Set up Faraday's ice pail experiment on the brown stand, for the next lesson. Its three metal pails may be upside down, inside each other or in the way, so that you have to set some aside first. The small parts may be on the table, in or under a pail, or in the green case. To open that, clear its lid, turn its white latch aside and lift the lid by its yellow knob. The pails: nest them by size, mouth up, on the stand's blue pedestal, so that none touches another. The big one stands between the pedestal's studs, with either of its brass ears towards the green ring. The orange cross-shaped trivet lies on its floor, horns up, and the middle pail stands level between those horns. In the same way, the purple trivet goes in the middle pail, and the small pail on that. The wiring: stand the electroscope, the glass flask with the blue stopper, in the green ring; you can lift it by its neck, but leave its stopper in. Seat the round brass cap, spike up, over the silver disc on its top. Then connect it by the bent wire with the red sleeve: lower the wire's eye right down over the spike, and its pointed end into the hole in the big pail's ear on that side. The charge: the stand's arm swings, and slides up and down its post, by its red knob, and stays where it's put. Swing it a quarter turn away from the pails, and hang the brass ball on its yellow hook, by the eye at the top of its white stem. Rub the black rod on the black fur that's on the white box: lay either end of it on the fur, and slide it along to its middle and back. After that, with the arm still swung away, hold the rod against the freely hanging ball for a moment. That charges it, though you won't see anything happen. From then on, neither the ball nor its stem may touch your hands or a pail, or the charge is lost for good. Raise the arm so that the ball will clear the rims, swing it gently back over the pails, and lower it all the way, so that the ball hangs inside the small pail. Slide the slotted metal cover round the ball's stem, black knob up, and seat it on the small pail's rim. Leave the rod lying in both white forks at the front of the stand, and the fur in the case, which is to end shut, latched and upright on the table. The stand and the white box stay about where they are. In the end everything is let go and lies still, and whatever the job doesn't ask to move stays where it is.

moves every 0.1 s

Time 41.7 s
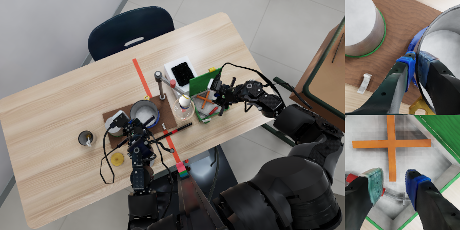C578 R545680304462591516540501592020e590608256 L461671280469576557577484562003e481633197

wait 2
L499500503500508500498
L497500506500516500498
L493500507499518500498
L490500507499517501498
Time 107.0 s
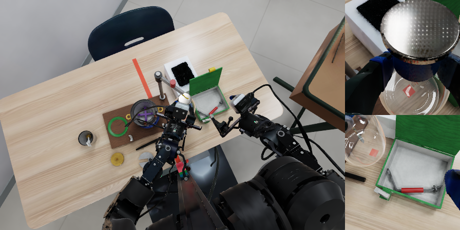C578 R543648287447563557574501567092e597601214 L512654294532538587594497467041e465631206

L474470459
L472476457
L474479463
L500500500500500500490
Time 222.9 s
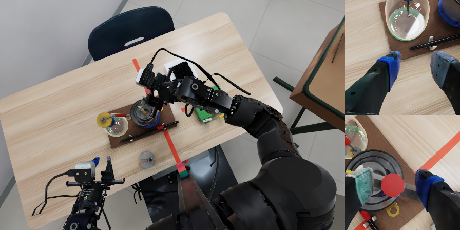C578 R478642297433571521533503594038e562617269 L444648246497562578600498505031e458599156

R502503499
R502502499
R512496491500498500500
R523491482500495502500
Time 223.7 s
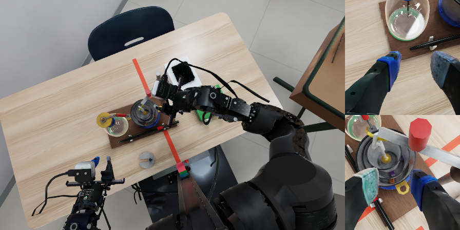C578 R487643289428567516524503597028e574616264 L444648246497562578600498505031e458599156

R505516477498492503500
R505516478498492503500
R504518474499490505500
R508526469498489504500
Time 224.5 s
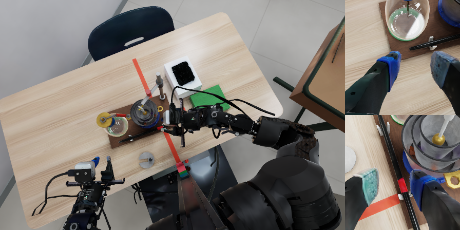C578 R491659270419558494496503600028e581616256 L444648246497562578600498505031e458599156

R502517479497493502500
R498516479498493503500
R496520474499491505500
R497526467498489504500
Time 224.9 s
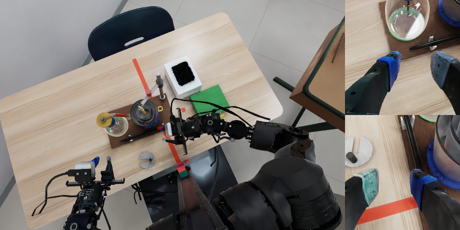C578 R491667262418554485483502599028e580619254 L444648246497562578600498505031e458599156

R498517478498493502500
R496515480498493503500
R495518476499491504500
R495521474498491503500
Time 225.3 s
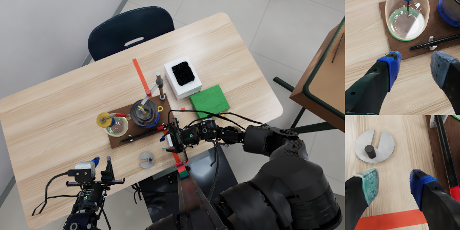C578 R490675253418551475472502596028e576622253 L444648246497562578600498505031e458599156

R496516480499493502500
R495512485499495502500
R493509489499497502500
R493507490499498502500e490503504
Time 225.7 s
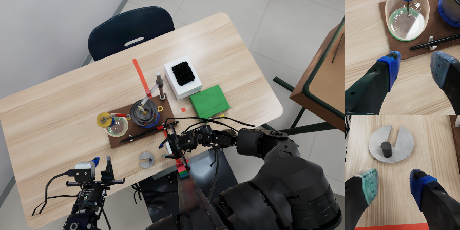C578 R489681247419549469465502594028e572624252 L444648246497562578600498505031e458599156

R494505492499498501500e492502504
R495504494
R494502495499499502500
R495503493499498502500
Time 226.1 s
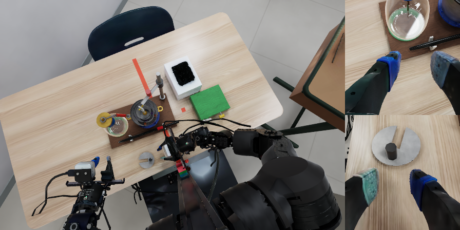C578 R487683245419549467463502593028e569625252 L444648246497562578600498505031e458599156

R495504494
R495502495500499501500
R496500496
R497498498
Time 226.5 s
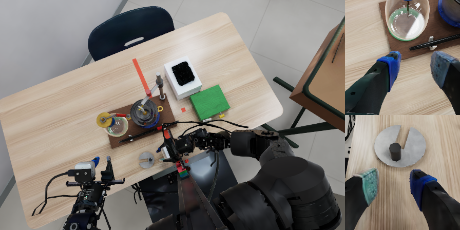C578 R486684243419549466462501592028e568626252 L444648246497562578600498505031e458599156

R498498499
R498498499
R498498499
R498498499
R498498499
R498498499
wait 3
R490506495500499500500
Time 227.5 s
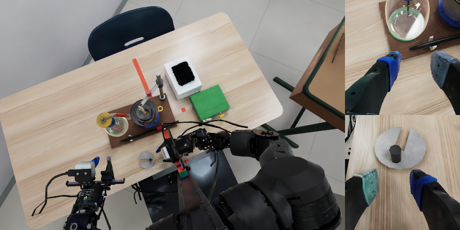C578 R485684243419548466462501592028e567626252 L444648246497562578600498505031e458599156

R479511490500498500500
R479512490
R485511494
R491509497
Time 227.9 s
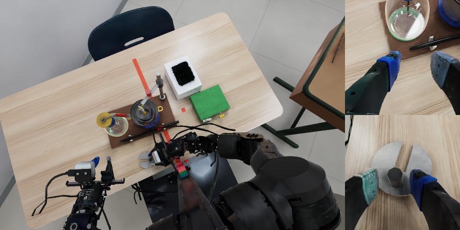C578 R478688239419547464460501592028e559628250 L444648246497562578600498505031e458599156

R494507497
R497503499
R500502500e499502495
R501501501500500500472e500502495
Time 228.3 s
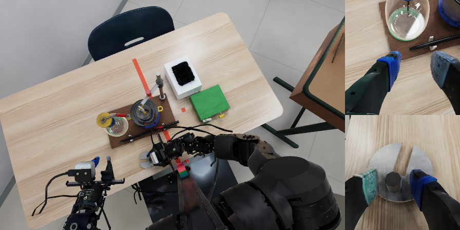C578 R476689239420548465460500592021e556629249 L444648246497562578600498505031e458599156

R500500500499501500472
R501502499499500500486
R501501499499500500487
R502501500500500499487
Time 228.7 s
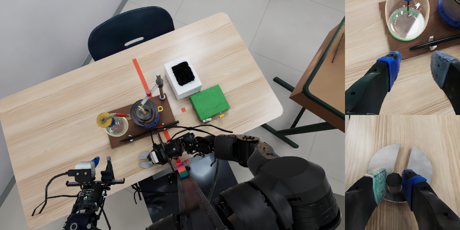C578 R476689239419547465460501592013e557629249 L444648246497562578600498505031e458599156

R501486499
R501471499
R498475500
R496487500
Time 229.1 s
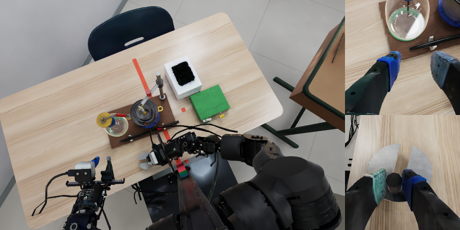C578 R476682239420548464460501592013e562628249 L444648246497562578600498505031e458599156

R499498500
hold
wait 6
R503488511500507501490
R506477521501514501490
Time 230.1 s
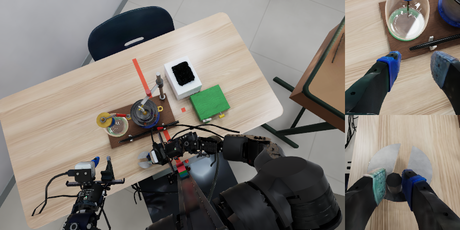C578 R477679241417548470466501594013e564628248 L444648246497562578600498505031e458599156

R507472526501517501490
R506470524501517502490
R506470524501517502490
R507470524501517502490
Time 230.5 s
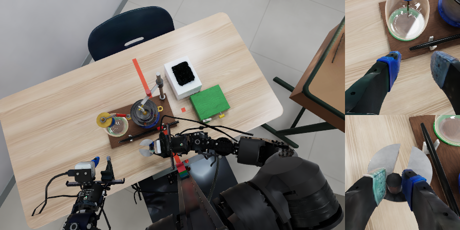C578 R479669251412547489488500599013e573626246 L444648246497562578600498505031e458599156

R507471525501517502490
R508473525501517501490
R509478525500517501490
R509480525500517501490
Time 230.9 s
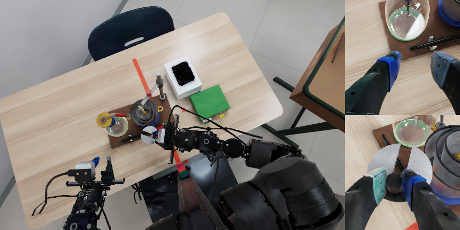C578 R483658263412546515516499599013e578624242 L444648246497562578600498505031e458599156

R509490524499516500490
R508497520499513501490
R508502516499510500490
R505502510499506500490
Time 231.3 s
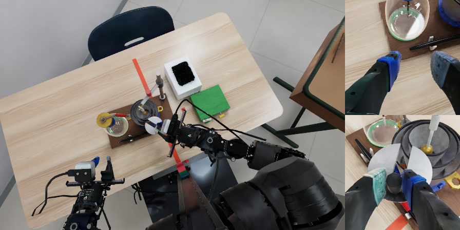C578 R486656270416546528532501595013e580623240 L444648246497562578600498505031e458599156

R501502509499504500490
R499503509499504500490
R499504510499504500490
R499503510500504500490
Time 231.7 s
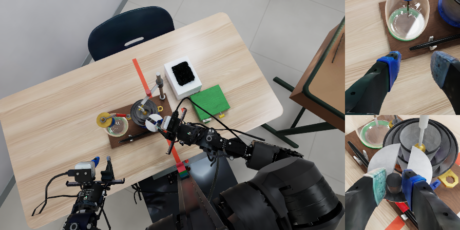C578 R486658273417546531537503593013e579624240 L444648246497562578600498505031e458599156

R499503509500503500490
R499503508500503500490
R499503509
R499501505
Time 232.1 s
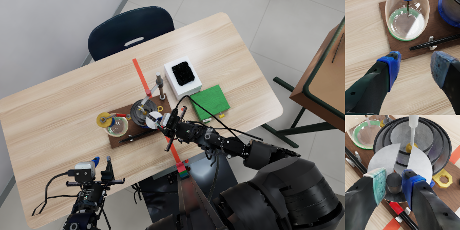C578 R486659275418547534540503592013e577625240 L444648246497562578600498505031e458599156

R499500504
hold
hold
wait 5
R495499502
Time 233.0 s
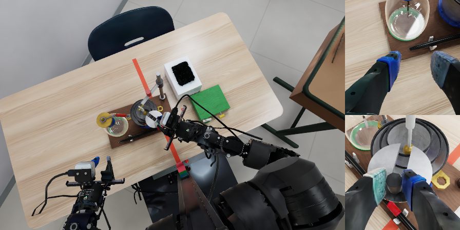C578 R486659276418546534540503592013e576625241 L444648246497562578600498505031e458599156

R490497505500501501490
R487498508
R486501510
R486502511
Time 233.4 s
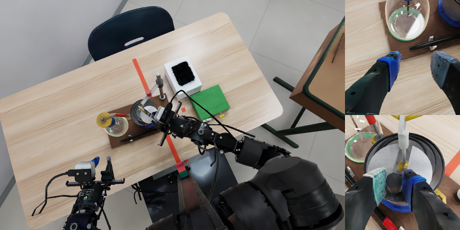C578 R480657281418545536542503591013e572627242 L444648246497562578600498505031e458599156

R487502508
R491502505
R493502503
R493503502
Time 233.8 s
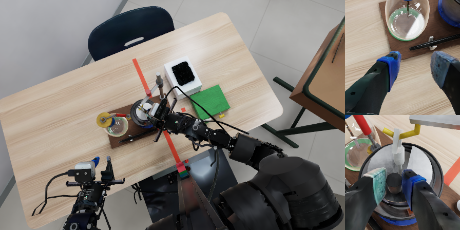C578 R477658283418545536542503591013e568628244 L444648246497562578600498505031e458599156

R494503501
R497505500
R499507499
R499508499
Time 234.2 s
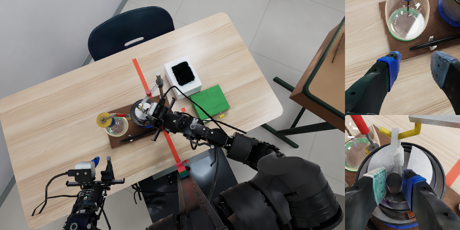C578 R476659284419546536542503591013e566628245 L444648246497562578600498505031e458599156

R499507498
R500505498
R500503499
R500502498
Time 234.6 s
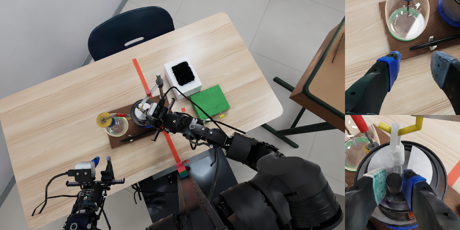C578 R475661284418545536542503591013e565629245 L444648246497562578600498505031e458599156

R500502498
R501502498
R501502498
R501502499
R500501499499499500515
R500501499499499500515
R500501500500500500511
hold
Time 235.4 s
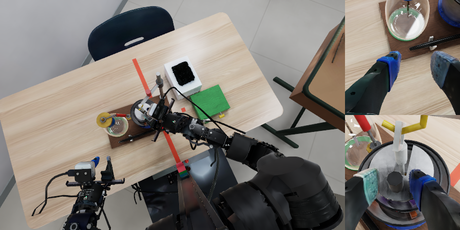C578 R475661283418546535541504591027e566628245 L444648246497562578600498505031e458599156

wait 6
R513493495
R525486489
R522488490
R523496494499504499500
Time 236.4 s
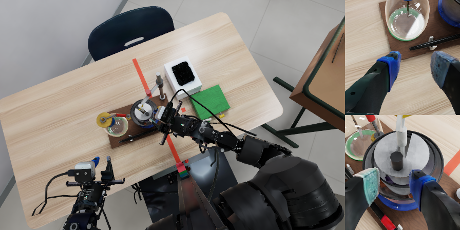C578 R483658280418546535541503591027e574626242 L444648246497562578600498505031e458599156

R531502497498507498500
R538506495497508497500
R523502497499505499500
R521504498499506499507
